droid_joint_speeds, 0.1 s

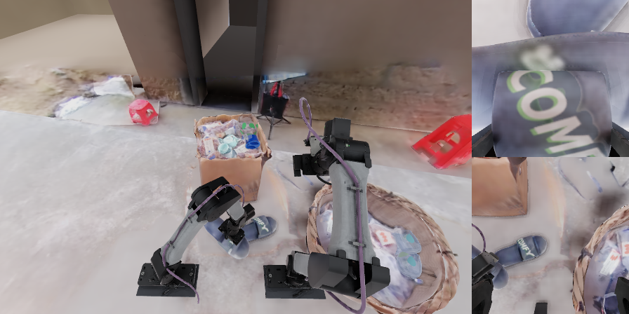R joints -12 74 91 -78 -6 -11, 278 -271 590, 49 0 -87, 2 -100 1, 90. L joints -50 138 60 -21 -4 -12, 196 15 129, -5 16 -99, -62 -78 -9, 67. Camera -125 -25 1107, 66 1 -75, 1 -100 -1

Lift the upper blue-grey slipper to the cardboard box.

[0.00, 0.00, 0.00, 0.00, 0.00, 0.00, 0.00, 0.21, -0.06, -0.19, 0.22, 0.15, -0.81, 0.69]
